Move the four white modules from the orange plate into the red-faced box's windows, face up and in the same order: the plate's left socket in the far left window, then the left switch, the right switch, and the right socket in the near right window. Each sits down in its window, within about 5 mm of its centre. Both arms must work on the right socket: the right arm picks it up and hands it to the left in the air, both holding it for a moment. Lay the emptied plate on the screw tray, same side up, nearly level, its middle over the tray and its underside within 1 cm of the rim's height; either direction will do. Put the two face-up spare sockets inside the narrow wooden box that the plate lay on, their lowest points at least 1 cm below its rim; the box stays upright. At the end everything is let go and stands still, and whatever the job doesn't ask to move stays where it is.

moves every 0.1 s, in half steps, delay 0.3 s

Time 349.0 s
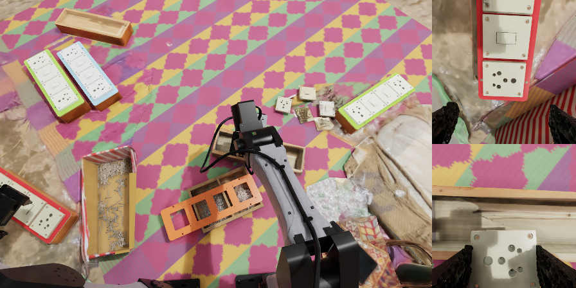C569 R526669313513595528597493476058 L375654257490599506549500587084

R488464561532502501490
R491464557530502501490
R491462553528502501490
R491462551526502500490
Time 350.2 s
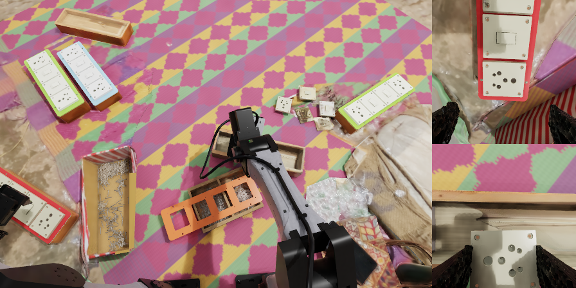C569 R524670318512592537597498475058 L375654257490599506549500587084

hold
hold
hold
hold
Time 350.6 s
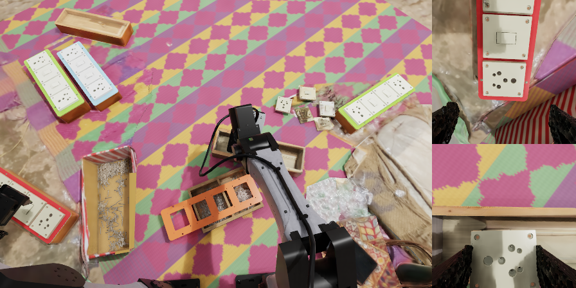C569 R524668320513591540597498474058 L375654257490599506549500587084

R500504500
R500510502
R500512504
R502518504
R502526502
R502530500
R502536496
R505544492494500499490
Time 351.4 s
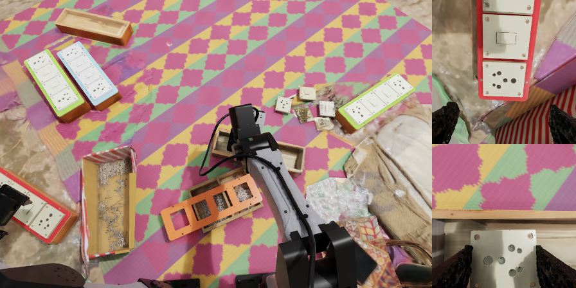C569 R524667321513590543597499474058 L375654257490599506549500587084

R505550488492500497490
R505556484490500497490
R506562482488500497490
R506562482486500497490
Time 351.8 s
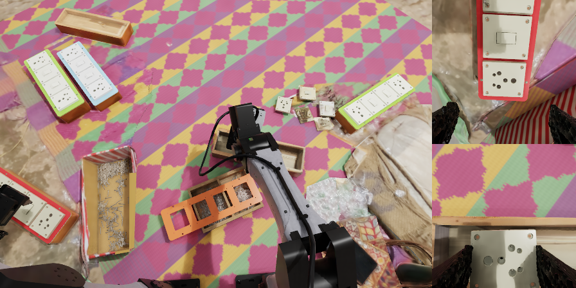C569 R524666323512588545597500474058 L375654257490599506549500587084

R506566482486500497490
R506570480486500497490
R506572478486500497490
R506574478484500496490
